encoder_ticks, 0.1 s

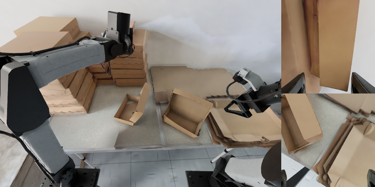R joints -39 71 70 -80 -28 -70, 216 -346 211, 40 28 -87, 56 -83 -1, 94. L joints -30 101 91 -7 -28 -97, 505 73 335, 97 -2 -26, 26 -3 97, 54. Camera -82 -12 572, 69 4 -72, 3 -100 -3
1607,2856,2843,1135,1730,1249,94,1709,3202,3086,1972,1730,950,54

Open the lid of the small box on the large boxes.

1607,2856,2843,1135,1730,1249,94,1721,3215,3111,1971,1749,961,54
